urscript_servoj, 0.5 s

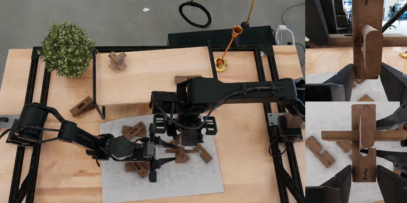R joints -1 111 101 -74 -18 -90, -35 -70 156, -30 9 -95, 2 100 8, 28. L joints -11 122 48 71 -11 1, -77 -58 112, -1 -100 -7, -100 1 -2, 28. Camera -201 26 926, 35 -2 -94, -2 -100 1
servoj([-0.0229, 1.9421, 1.7585, -1.2854, -0.3149, -1.5756]) # right
rq_move(166) # right
servoj([-0.1923, 2.1368, 0.8392, 1.2383, -0.1932, 0.0150]) # left
rq_move(166) # left

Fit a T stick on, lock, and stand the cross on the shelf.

servoj([-0.0085, 1.9353, 1.7478, -1.2747, -0.3148, -1.5617]) # right
rq_move(255) # right
servoj([-0.1910, 2.1395, 0.8480, 1.2304, -0.1908, 0.0139]) # left
rq_move(255) # left
